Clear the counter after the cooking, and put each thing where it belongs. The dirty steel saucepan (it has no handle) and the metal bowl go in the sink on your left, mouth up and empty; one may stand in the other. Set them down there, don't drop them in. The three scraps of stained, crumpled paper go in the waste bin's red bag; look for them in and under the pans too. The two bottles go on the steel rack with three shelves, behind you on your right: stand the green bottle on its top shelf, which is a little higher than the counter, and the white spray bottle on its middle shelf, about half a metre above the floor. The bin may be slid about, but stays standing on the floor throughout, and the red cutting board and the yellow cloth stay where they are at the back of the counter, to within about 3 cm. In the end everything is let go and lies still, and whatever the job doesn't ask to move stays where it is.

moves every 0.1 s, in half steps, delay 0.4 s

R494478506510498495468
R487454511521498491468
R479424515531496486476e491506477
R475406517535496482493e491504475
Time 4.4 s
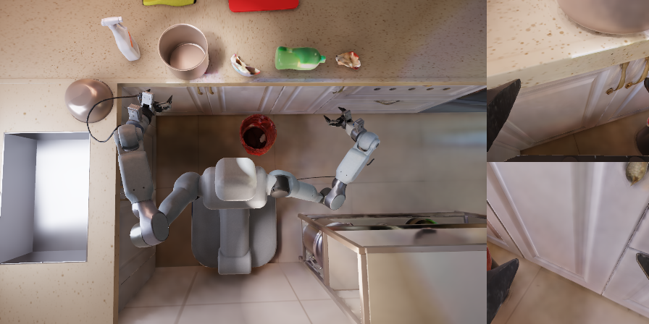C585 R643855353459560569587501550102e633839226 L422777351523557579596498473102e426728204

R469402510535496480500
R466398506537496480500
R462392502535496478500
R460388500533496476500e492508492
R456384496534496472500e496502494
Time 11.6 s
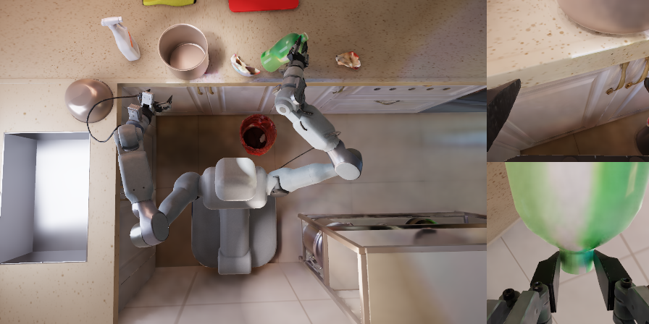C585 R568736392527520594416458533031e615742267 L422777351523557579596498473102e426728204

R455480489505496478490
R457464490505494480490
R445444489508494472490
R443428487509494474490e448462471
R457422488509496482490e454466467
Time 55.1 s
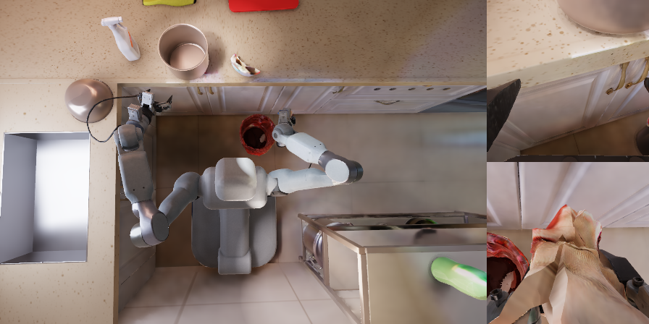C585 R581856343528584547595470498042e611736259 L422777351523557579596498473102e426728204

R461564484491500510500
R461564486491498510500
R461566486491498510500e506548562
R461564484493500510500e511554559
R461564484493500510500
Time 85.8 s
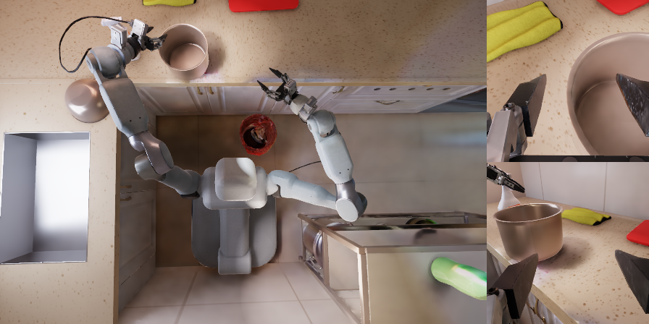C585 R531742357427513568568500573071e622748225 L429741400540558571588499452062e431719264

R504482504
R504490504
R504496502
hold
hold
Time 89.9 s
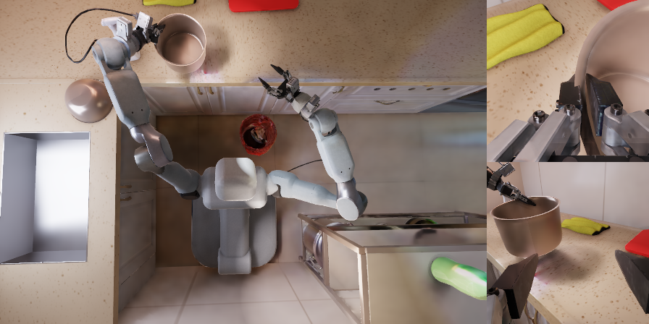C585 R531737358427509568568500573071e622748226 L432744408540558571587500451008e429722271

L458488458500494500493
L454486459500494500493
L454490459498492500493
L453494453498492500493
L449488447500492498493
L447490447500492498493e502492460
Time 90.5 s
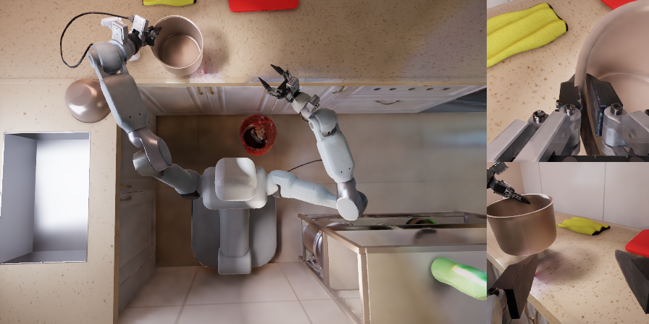C585 R531737358427509568568500573071e622748226 L427742403538557572588500453008e429721267

L447492447498492500493e506492464
L447490449498492500493
L447490447500490500493
L447490447500490500493
L447492447500492500493
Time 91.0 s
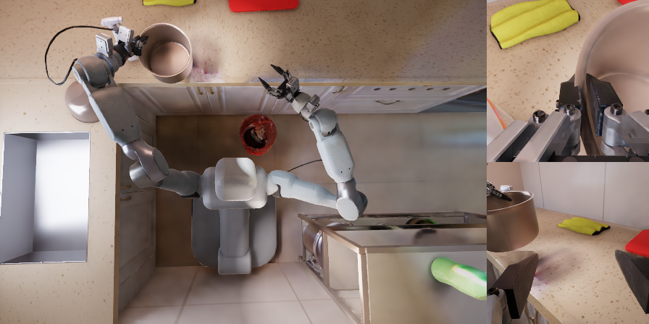C585 R531737358427509568568500573071e622748226 L415739391534558574591499459008e427719257

L449492447500492498493
L447492447502490498493e504498464
L449492447502490498493e508498468
L447494447500490500493
L447494447500490500493
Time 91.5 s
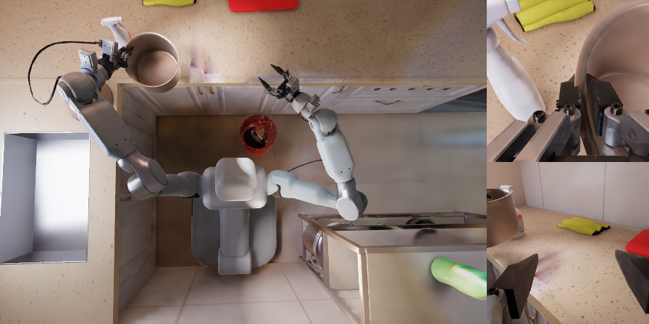C585 R531737358427509568568500573071e622748226 L403735378528558577594499466008e427718247

L449492447500490500493
L449494447500490498493
L447494447502490498493
L447496447502490500493
L449496447502490500493
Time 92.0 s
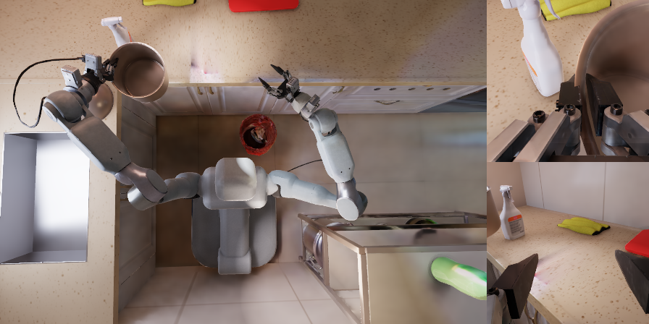C585 R531737358427509568568500573071e622748226 L390733365522556580597499474008e427718238

L451494447500490498493
L449496447500490498493e505502478
L447494447502488500493e505502478
L447494445502488500493
L449494445502488500493
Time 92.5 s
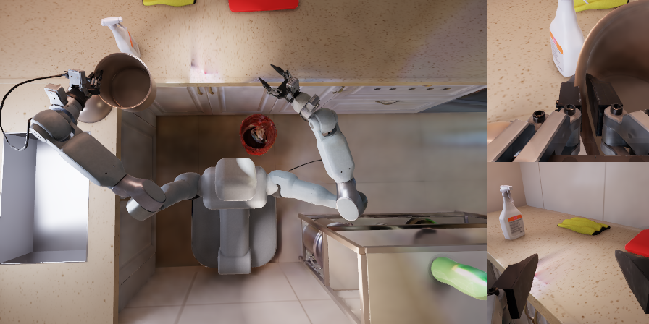C585 R531737358427509568568500573071e622748226 L376731351515555582599498483008e426720229

L449496447502488500493
L447498445502488500493
L447498445500488498493
L447498447500488498493
L447498447502486500493
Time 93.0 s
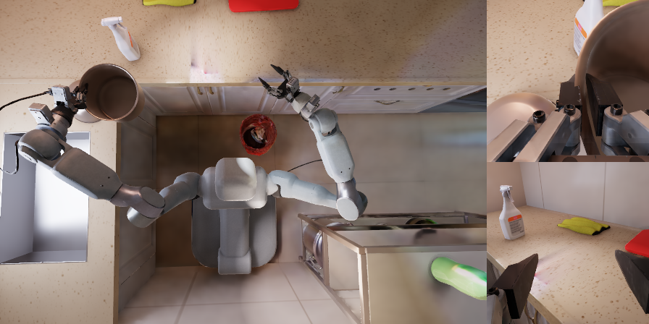C585 R531737358427509568568500573071e622748226 L365729339508554584600498492008e426721224

L447500447502486500493e505502488
L447502445500486500493e504500492
L449502447500488500493
L449500447500488500493
L447502447502486500493
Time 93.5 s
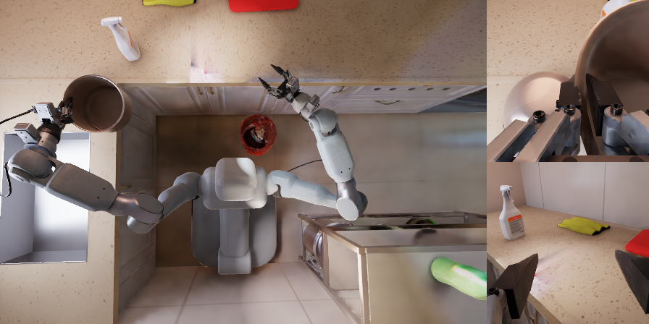C585 R531737358427509568568500573071e622748226 L352728325500552585600497502008e424723219

L445506447500486500493
L447506445500486500493
L447508447500486500493
L447508447500486500493e498500500
L445512449500486500493e498500506
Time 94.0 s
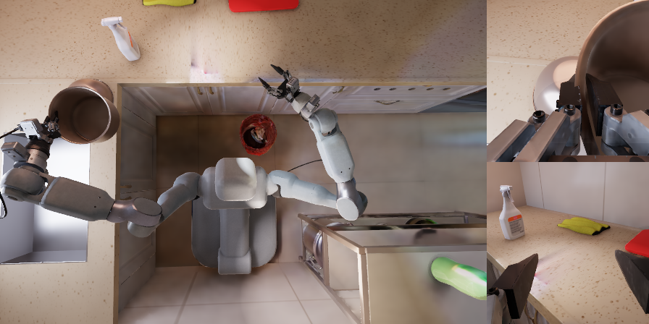C585 R531737358427509568568500573071e622748226 L339729312490551585599497513008e424724216

L445514451498484500493
L445516451498484500493
L447516451498486500493
L445518449498486500493
L445518451498484500493
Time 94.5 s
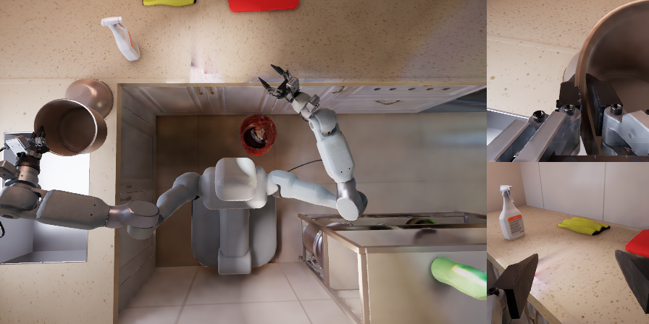C585 R531737358427509568568500573071e622748226 L326731299481551584597496525008e422725214

L447518451498484502493
L447520451498486502493e491500510
L447522451496486500493e487500513
L445526451494484500493
L446526455496484500493
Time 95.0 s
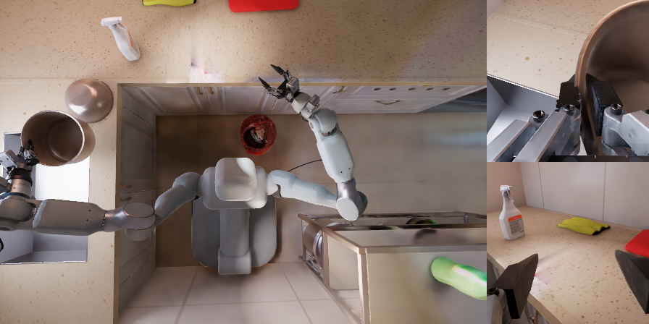C585 R531737358427509568568500573071e622748226 L313735286470552580593496537008e419727212

L446528455496484500493
L449528453496484500493e485502511
L448528455496484500493e487500515
L446532455492482500493
L448534457492484500493
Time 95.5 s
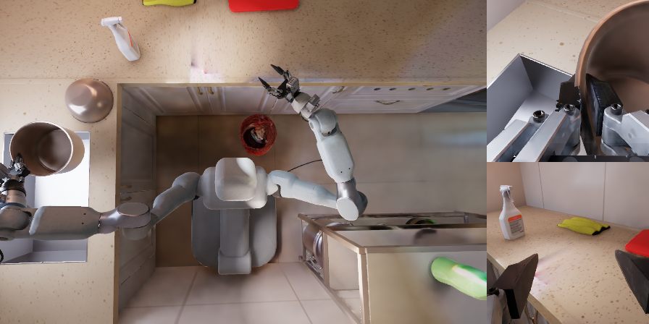C585 R531737358427509568568500573071e622748226 L300741274460553575588497548008e415728213

L454538461494484500493
L454544461494484500493
L464544468496488498493e489500515
L481556485498494498493e501494512
L494572494
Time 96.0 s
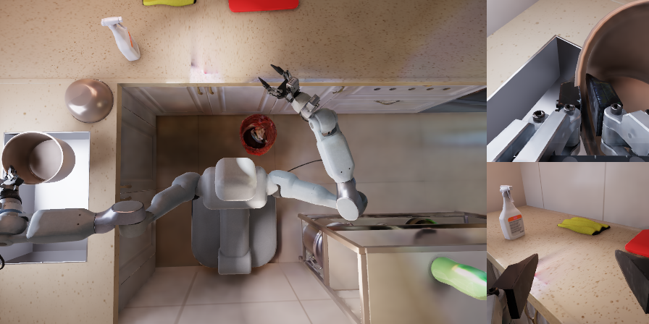C585 R531737358427509568568500573071e622748226 L287748263451556567580499560008e411730214

L504580500
L506576502
L506574502
L506574502
L506576502
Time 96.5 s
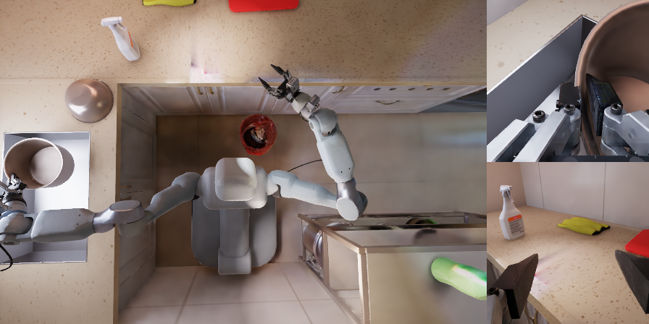C585 R531737358427509568568500573071e622748226 L280762258446557562575500566008e410730214

L504574502
L504574502
L504576502
L504572502
L504562502
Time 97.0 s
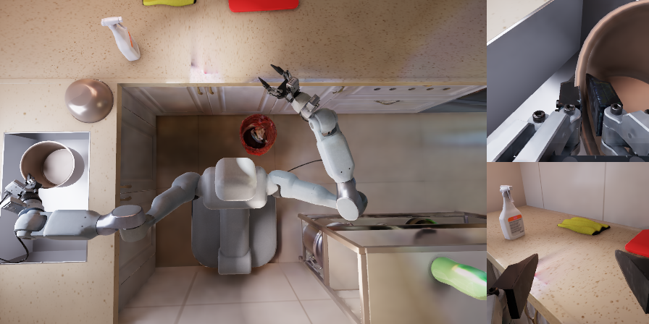C585 R531737358427509568568500573071e622748226 L281780258446558562575500566008e411732210

L502548502
L502526502
L502522500
L500522500
L502526500
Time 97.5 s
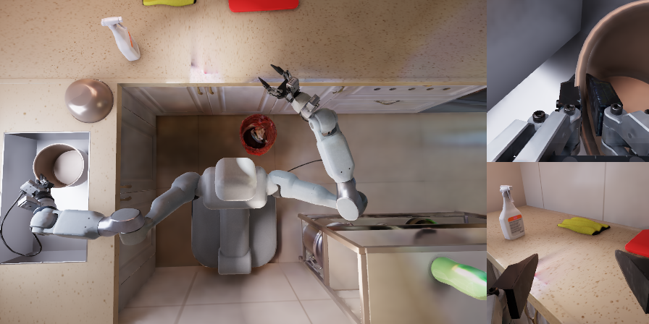C585 R531737358427509568568500573071e622748226 L281797258447558562575499566008e410734206

L502520502
L502520500
L502522502
L504524502
L504524502
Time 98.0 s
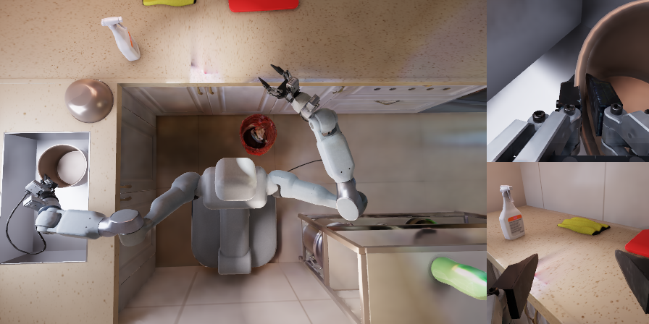C585 R531737358427509568568500573071e622748226 L281802258446557562575499566008e409736205

L504520500
L504514502
L504510502
L504508502
L502508502
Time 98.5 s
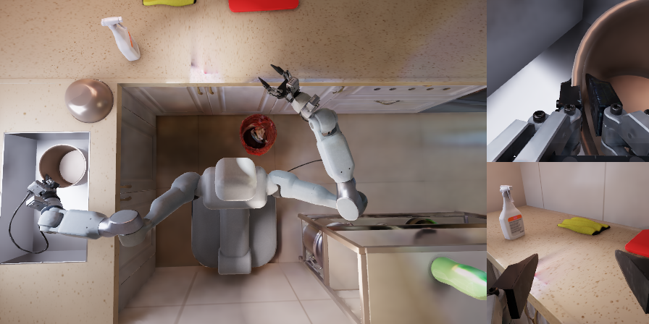C585 R531737358427509568568500573071e622748226 L281805258446557562575499566008e408737205

L502508502
L502506502
L502504500
hold
hold
hold
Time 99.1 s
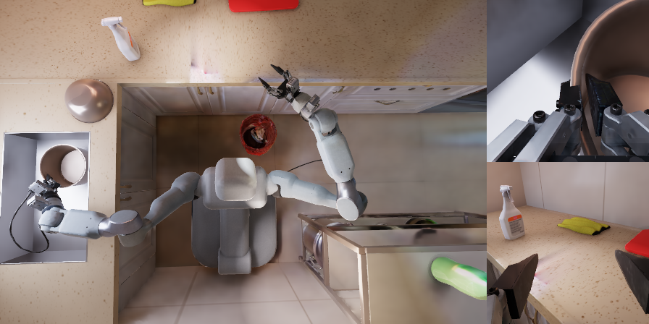C585 R531737358427509568568500573071e622748226 L281806258446557562575499566008e408737205

L502502500500500500540
L502502500500500500540
L500500500500500500536
L498498498500500500517
L498498498500500500506
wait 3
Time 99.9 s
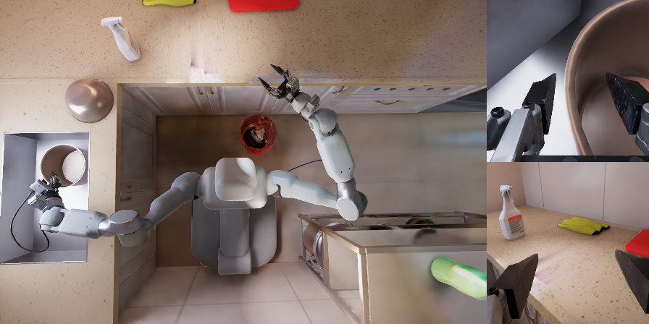C585 R531737358427509568568500573071e622748226 L281806258447558562576499565049e408737205

hold
L500476498502500504500
L502452498506500506500
L508414492511500511500
L513396487515500511500
L519394477513500513460
L525404475513500513460
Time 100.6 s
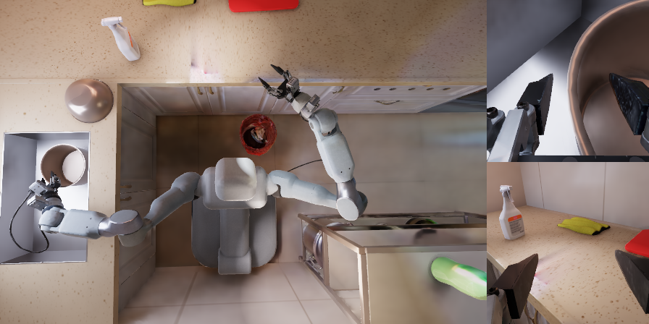C585 R531737358427509568568500573071e622748226 L281803258446556562575500566050e410736204

L527432512506510506461
L527456548498518498480
L522468565494520498494
L520466563494518500500
L520468565496518498500
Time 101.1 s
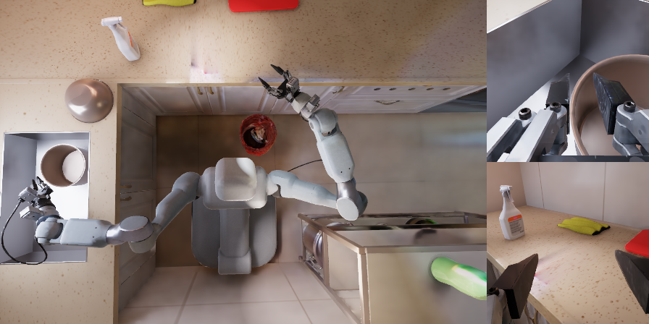C585 R531737358427509568568500573071e622748226 L286780254443545569577500564007e418733201

L520470565496516498500
L518472565496516500500
L520474569494516500500
L518476567496516500500
L520474567496516500500e483498523
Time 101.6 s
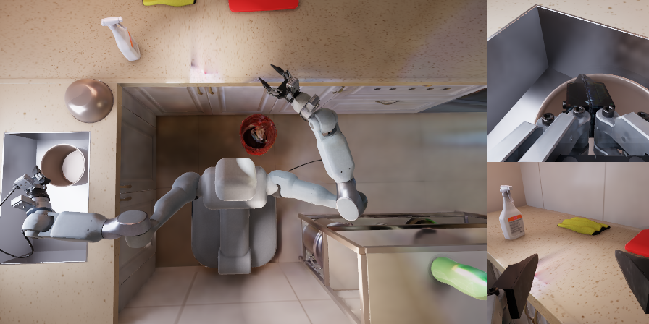C585 R531737358427509568568500573071e622748226 L292774269455549575586500552000e416732206

L520476567496516500500
L520474569496516500500
L520478569496514500500
L520480571496514500500
L522480569496516498500
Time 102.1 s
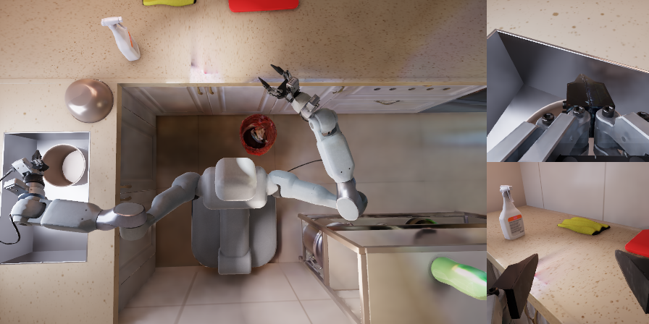C585 R531737358427509568568500573071e622748226 L297768285466553578592500540000e412730213

L520482569498516498500
L518482569498516500500e474508529
L520482569496514500500
L520482571498516502500
L518486565498514502500
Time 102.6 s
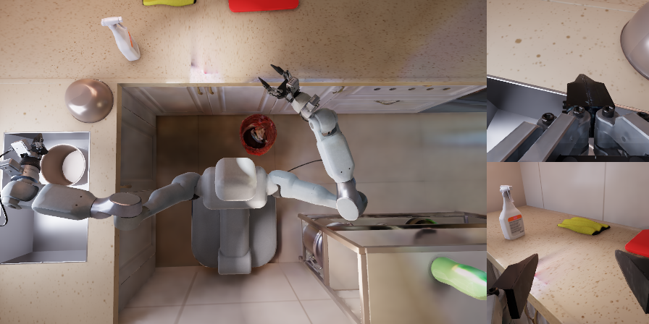C585 R531737358427509568568500573071e622748226 L302764302478556580596500527000e407730221

L515492555498512500500
L513492545498510500500
L507494526e486508507
L507496520500504500500e488510501
L509492525502506500500
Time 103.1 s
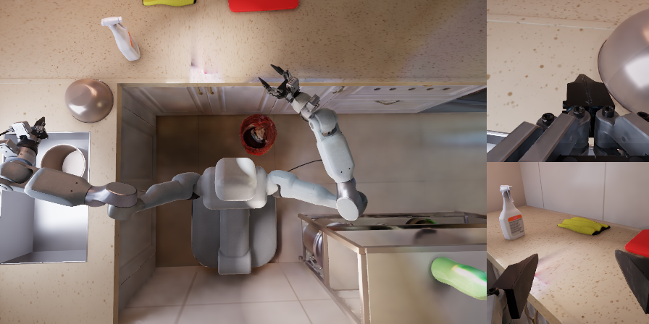C585 R531737358427509568568500573071e622748226 L307761318488558581599500515000e401732230

L509494523500506500500
L507498520
L505498516500504500500
L505498516
L505498516500504500500
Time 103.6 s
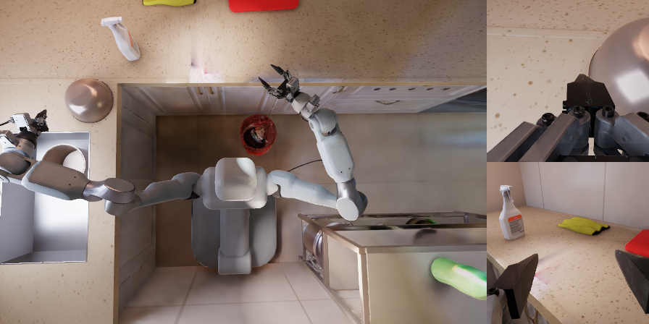C585 R531737358427509568568500573071e622748226 L309760324493558581600499509000e398733233

L505496516500504500500
L503498512
L502498506e492506496
Le494506494
L502494502
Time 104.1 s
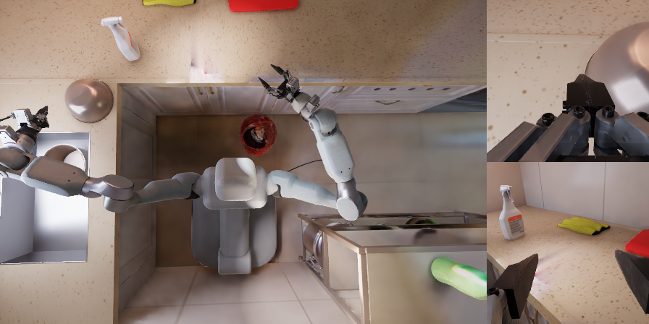C585 R531737358427509568568500573071e622748226 L310760328495559581600499506000e396734236

L502496500
hold
hold
hold
hold
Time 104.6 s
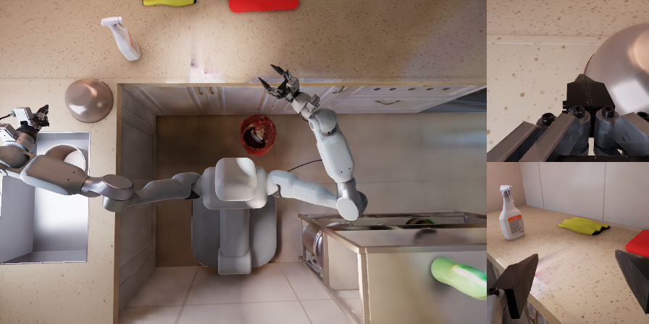C585 R531737358427509568568500573071e622748226 L310760329496559581600499506000e395735236

L497524518
L494548536
L498552536
L504556538
L504556542
L507566544
L516562537
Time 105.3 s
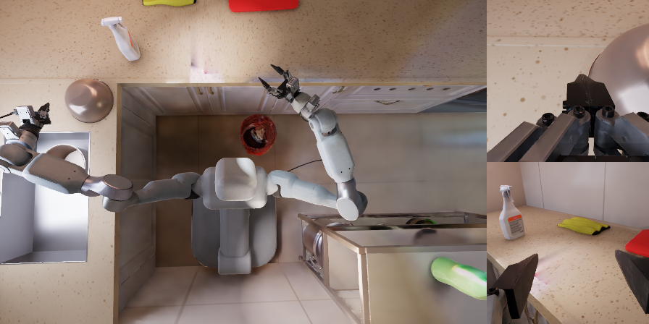C585 R531737358427509568568500573071e622748226 L309765333495558581600500506000e395736236

L526554532
L537534520
L542516508
L544504503
L548504501
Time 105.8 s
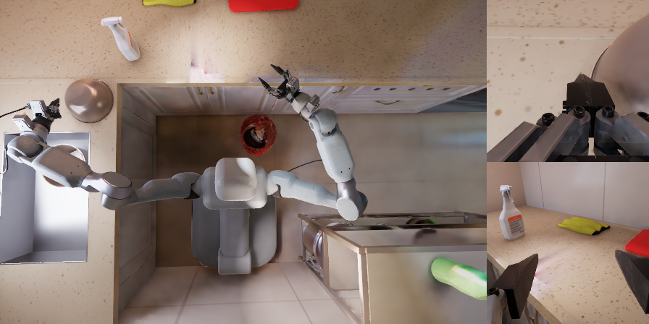C585 R531737358427509568568500573071e622748226 L310778342495559581600500506000e394736237

L548506499
L548504497e524488471
L544506497
L542504500
L534502500
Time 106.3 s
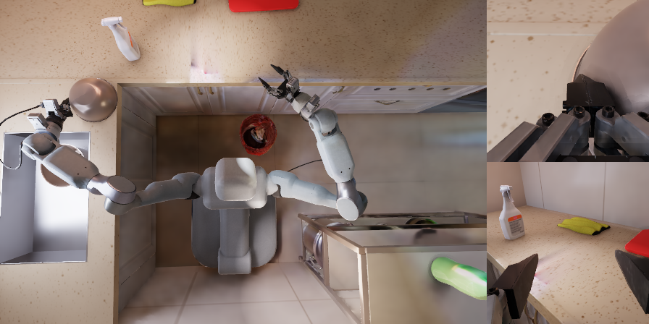C585 R531737358427509568568500573071e622748226 L321781344495559581600500506000e400732233

L528502500
L522502501
L520502501
L518502501
L518500499
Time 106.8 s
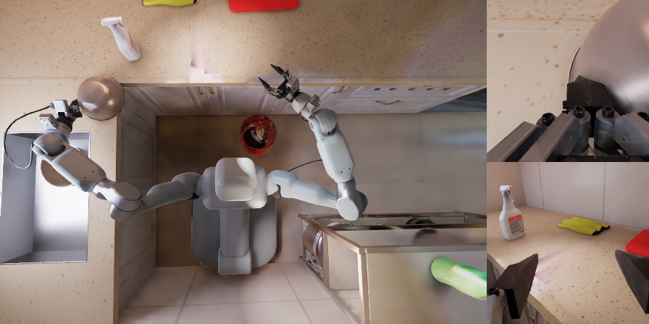C585 R531737358427509568568500573071e622748226 L329781343495559581600500506000e404730228

L518502499
L512502501
L506502502
hold
hold
